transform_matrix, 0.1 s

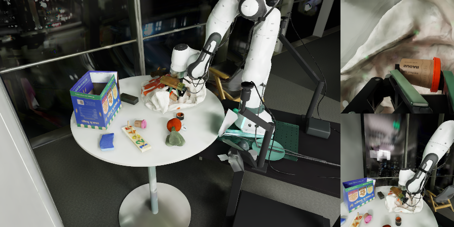R 445 45 53, 18 -10 -98, 98 -1 18, 52. Camera -122 1255 873, 36 -73 -58, -90 -44 -1
matrix: 0.023 0.984 0.176 0.445 0.995 -0.006 -0.100 0.045 -0.097 0.177 -0.979 0.053; gripper: 0.052

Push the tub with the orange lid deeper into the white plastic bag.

matrix: 0.036 0.983 0.183 0.454 0.995 -0.018 -0.099 0.047 -0.094 0.185 -0.978 0.053; gripper: 0.012
